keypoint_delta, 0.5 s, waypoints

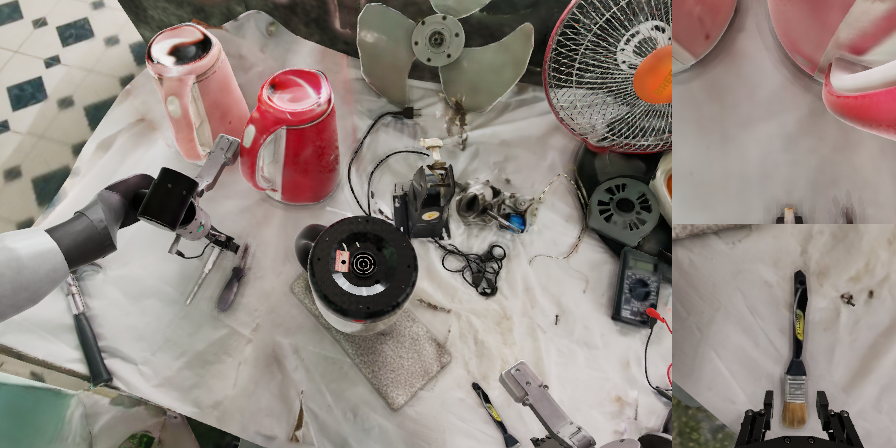R 294 847 7, -9 99 15, 87 0 49, 41. L -226 887 373, 7 98 16, 93 0 -36, 10. Camera 901, 0 91 42, 100 0 0

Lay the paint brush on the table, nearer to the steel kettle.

R501536497497500498505500503 L500491500518500493484500506
